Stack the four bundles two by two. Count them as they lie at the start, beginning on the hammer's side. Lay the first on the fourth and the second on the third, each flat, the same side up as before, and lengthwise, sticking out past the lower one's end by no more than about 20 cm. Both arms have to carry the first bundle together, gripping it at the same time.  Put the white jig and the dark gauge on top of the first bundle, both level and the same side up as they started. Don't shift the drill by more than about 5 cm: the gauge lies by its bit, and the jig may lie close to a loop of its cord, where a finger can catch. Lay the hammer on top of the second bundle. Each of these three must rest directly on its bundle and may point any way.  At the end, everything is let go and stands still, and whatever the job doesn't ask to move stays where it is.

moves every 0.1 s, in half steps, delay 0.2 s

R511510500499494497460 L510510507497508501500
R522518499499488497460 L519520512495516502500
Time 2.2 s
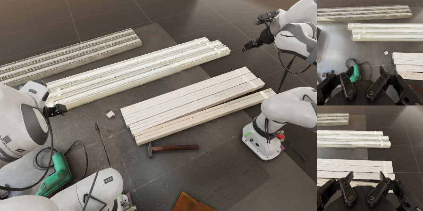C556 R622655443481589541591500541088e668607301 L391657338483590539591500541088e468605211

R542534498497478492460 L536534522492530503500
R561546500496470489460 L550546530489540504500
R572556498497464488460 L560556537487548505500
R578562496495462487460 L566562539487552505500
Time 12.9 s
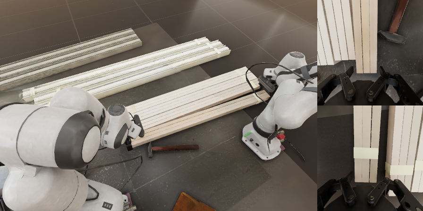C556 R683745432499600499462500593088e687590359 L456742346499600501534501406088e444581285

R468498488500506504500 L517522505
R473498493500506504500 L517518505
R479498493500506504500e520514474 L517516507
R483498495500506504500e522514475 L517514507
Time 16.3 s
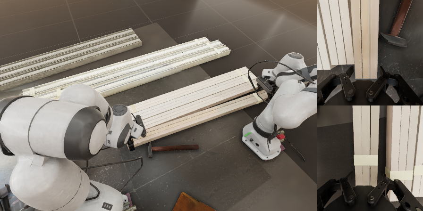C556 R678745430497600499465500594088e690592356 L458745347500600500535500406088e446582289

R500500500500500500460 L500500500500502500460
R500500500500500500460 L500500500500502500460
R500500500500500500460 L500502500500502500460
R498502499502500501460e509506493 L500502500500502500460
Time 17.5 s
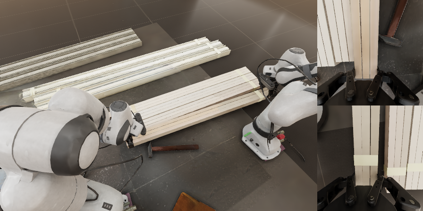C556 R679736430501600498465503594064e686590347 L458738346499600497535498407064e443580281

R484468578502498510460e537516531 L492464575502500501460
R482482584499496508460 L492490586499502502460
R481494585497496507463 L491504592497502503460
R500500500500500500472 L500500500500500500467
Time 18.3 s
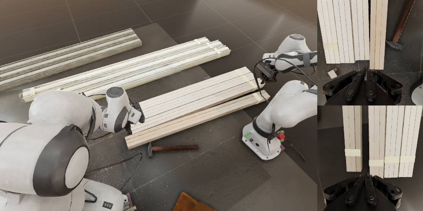C556 R677727446500600501464499593000e689592350 L457726357501600502537501407003e441579273

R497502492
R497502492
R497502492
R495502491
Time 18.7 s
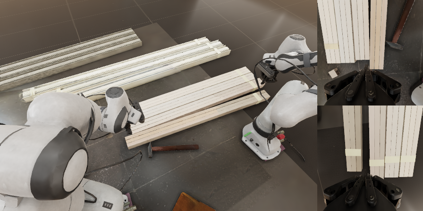C556 R678727446500600501464499593000e689592350 L457725357501600502537502407000e441578272

R494500493
R494500498
R493498501
R495498502
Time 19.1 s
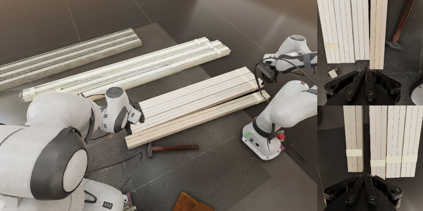C556 R678728445500600500465499594000e689592349 L457725357501600502537502407000e441578272

R495498502
hold
hold
hold
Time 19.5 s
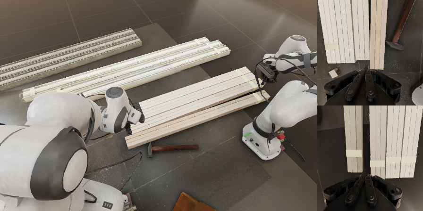C556 R677727445499600501464499593000e689592349 L457725358501600503537502407000e441578272

hold
R500500500500500500540 L502502501500500500540
R500500500500500500540 L502500501500500500540
R500498500500500500540 L502500501499500502540
R500498500500500500540 L502500501499500502540
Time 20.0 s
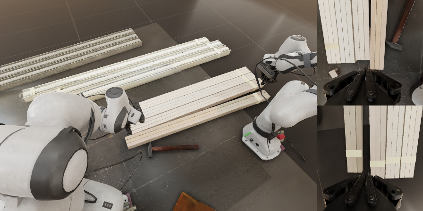C556 R677727445498600501464499593007e689592349 L457725358501600503537502407007e441578272

R500498500500500500540 L500500500499500502540
R500500500500500500540 L500500500499500502540
R499504487500500500540 L502508490497500501540
R498510473499500502539 L502514481497502501540
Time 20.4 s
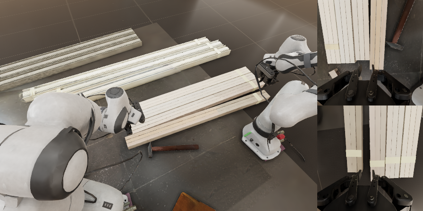C556 R677727445499600501464498593045e689592349 L458725358501600503537502407042e441578272

R500520450498500504529 L505530463497502501533
R499526432498500504520 L507542449497502501525
R499532426500500504511 L509554449497502501516
R500536428e507518444 L508560456497502501507
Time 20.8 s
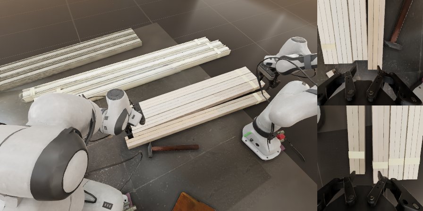C556 R677729440497600499465500594082e688592346 L458727355501600502536501407077e441578272

R499526452e512518457 L506546472
R498528473 L504542486
R498532488 L503540497
R502538496 L504540502
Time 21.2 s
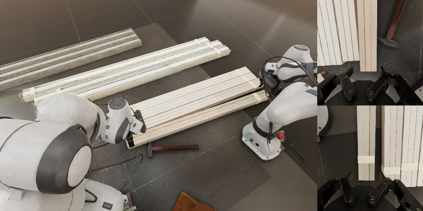C556 R677733430495600498465500594088e688593340 L459734348500600501534500406089e442579276

R504540500 L502542501
R509542499e518500554 L502540501
R513540499497502492500e516500555 L504534502
R519536502497502492500 L504528502
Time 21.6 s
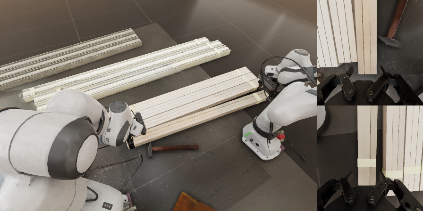C556 R675738429492600501464497593088e690594341 L459739347500600501534501406089e444580281

R522528505498502490500 L505522504
R525524508499502491500 L505518504
R525524507500502489500 L506518507
R525526507500502489500 L506518507
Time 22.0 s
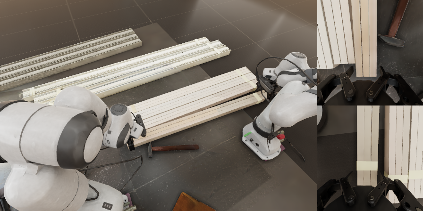C556 R674742428491600499464497593088e693595345 L459742347500600501534501406089e445581286

R526526505498502488500 L506518507
R526520505498502488500e506500531 L506516507
R525512507500502489500e503500523 L505512509
R525508507499502491500 L505508509
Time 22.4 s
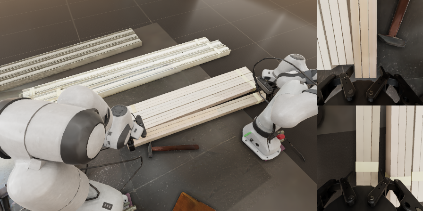C556 R674745428491600499464497593088e695596348 L459744346500600501534501406089e445581288

R524506506499502491500 L504506511
R524506506499502491500 L504506511
R522506505499502491500 L504506511
R520506504499502493500 L503506508
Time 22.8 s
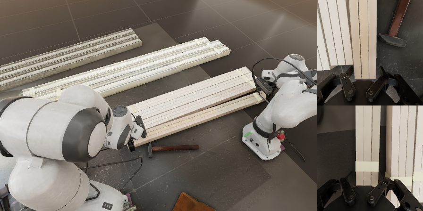C556 R674745428492600499464498593088e695596349 L459745346500600501534500406089e446582289

R514504504 L502504505
R509502499 L501504503
R505502498
R503502497
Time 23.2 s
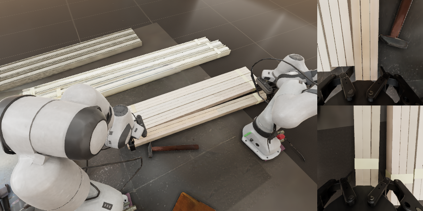C556 R676746429494600500465498594088e695596350 L459745347500600500535500406089e446582290

R502502496
hold
hold
hold
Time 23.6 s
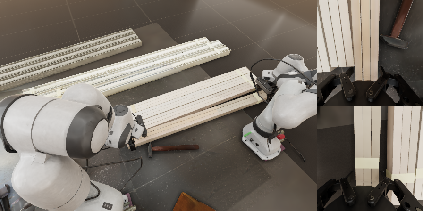C556 R677746429495600499465499594088e695596351 L459746348500600500535500406089e446582291

hold
R498500499500500500460 L500498500500500500460
R498500499500500500460 L500498500500500500460
R498500499500500500460 L500498500500500500460
R498500499500500500460 L500498500500500500460
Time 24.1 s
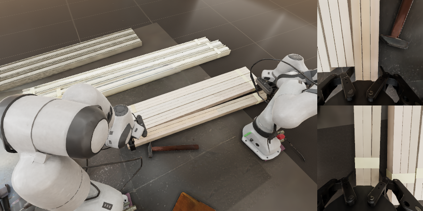C556 R677746429496600499465499594080e695596351 L459746348500600500535500406082e446582291

R499502497500500500460 L500498500500500500460
R499496493500500500460e503504484 L500498500500500500460
R499482493500500500460e496500470 L500486500500500500460
R499470493500500500460 L500472500500500500460
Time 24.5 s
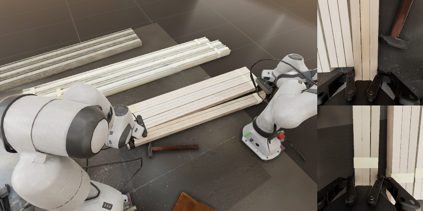C556 R677746429496600499465499594064e695596351 L460746348500600500535500406064e446582291

R498444495 L500446500
R497424497 L499420502
R495410507 L499398508
R494404513501500507490 L498384514
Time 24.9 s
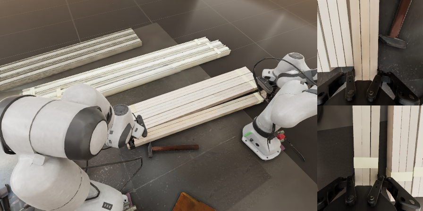C556 R677742428498600499465500594064e693595347 L460744347500600499535499406064e446582288

R490422539501500507490 L495402537
R486440564503498508490 L492424560506498501490
R482460584503498508490e534514538 L488450578
R479472595501498507490e535508571 L486468590
